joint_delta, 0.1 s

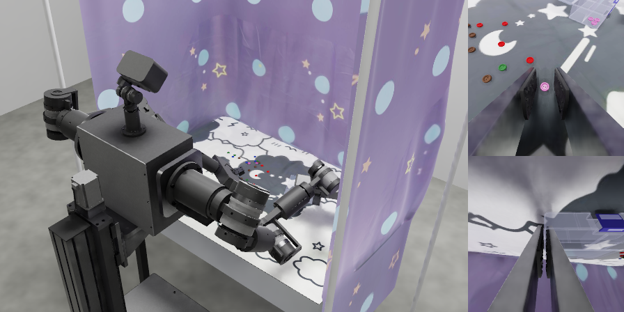R joints 139 -96 -71 -61 1 79 144, 601 -265 28, 53 21 -82, -39 92 -1, 2. L joints 9 94 33 -84 -27 49 -100, 485 -12 18, 62 -35 -70, -48 -88 1, 20. Camera -773 -1010 1260, 63 53 -56, 64 -76 0

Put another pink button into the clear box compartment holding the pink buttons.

R504503502505502501497498 L500500500500499500500497
